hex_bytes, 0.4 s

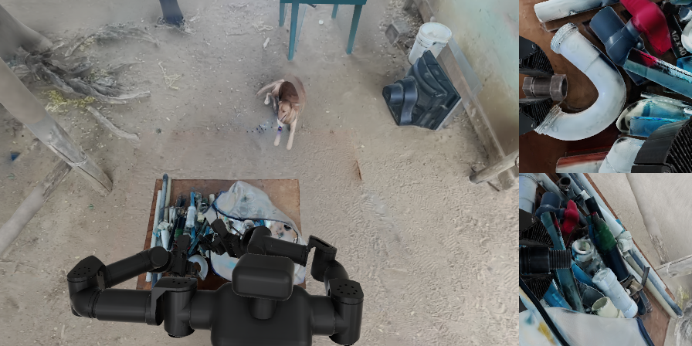R -266 1385 432, -71 64 31, 59 29 76, 30. L -319 1427 286, 6 100 0, 100 -6 -5, 24. Camera 1465, -1 87 50, 100 1 0

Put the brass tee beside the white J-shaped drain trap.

8037FB7FF8008008009617F77EB7F58048228009C2
